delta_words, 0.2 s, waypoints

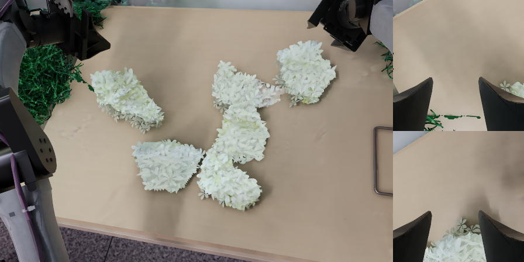R 180 617 622, -10 71 70, 77 50 -40, 61. L -303 563 627, 61 49 63, 70 3 -71, 60. Camera 692, -13 83 54, 99 15 0

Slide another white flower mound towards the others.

R left 2 down 1 near 3 tipaway 1 ccw 1 close 1 L left 41 down 17 near 14 tipnear 4 ccw 3 tipleft 8 close 1
